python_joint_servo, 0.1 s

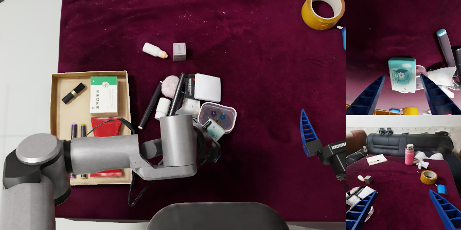R joints 28 -8 -31 -131 98 -50 33, 343 -322 246, 94 24 -26, 25 -97 -1, 102. L joints -56 24 -73 -98 -141 -70 52, 322 -70 53, 23 -26 -94, 74 68 -1, 68. Camera 127 18 1151, 23 -1 -97, -2 -100 0
right.servo_j([0.487, -0.138, -0.547, -2.295, 1.704, -0.867, 0.581])
right.gripper.move(0.102)
left.servo_j([-0.986, 0.420, -1.268, -1.717, -2.469, -1.219, 0.899])
left.gripper.move(0.068)

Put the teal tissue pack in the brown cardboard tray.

left.servo_j([-0.995, 0.416, -1.289, -1.693, -2.466, -1.193, 0.894])
